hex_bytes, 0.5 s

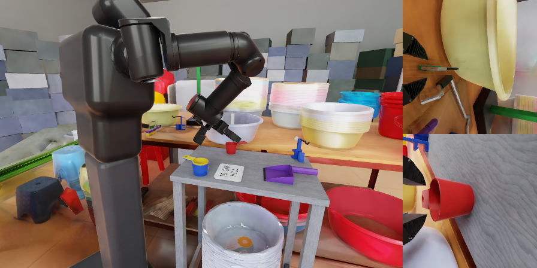R 170 292 926, 73 62 28, -36 0 93, 40. L -383 332 1350, 59 30 75, 79 0 -62, 25. Camera 360, 0 28 96, 100 0 0

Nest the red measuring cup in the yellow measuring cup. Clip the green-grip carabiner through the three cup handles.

7FD8018EC8087FD80294A8008048EE800800800B96
